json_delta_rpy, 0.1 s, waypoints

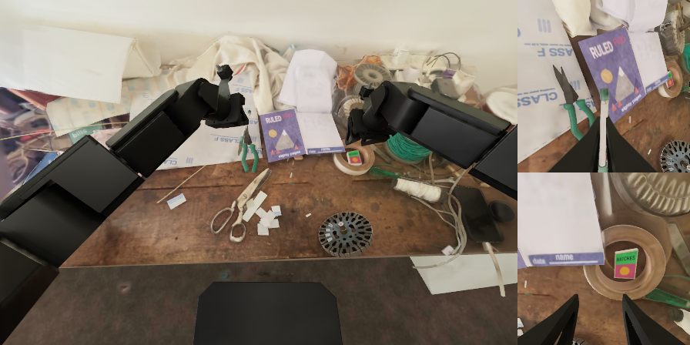R 601 -230 98, 9 11 -99, 2 -99 -11, 43. L 637 71 139, 32 -53 -79, -27 -84 46, 6. Base. Camera 218 27 600, 49 1 -87, 1 -100 -1

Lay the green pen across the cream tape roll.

{"right": {"position": {"x": -6.3, "y": 39.3, "z": 25.1}, "rotation": {"roll": 14.4, "pitch": -6.8, "yaw": -0.3}, "grip": 0.42}, "left": {"position": {"x": 1.6, "y": -7.3, "z": 12.1}, "rotation": {"roll": -7.1, "pitch": -1.1, "yaw": 0.5}, "grip": 0.00}, "base": {"forward": -0.1, "left": 0.0, "turn_left": 0.0}}
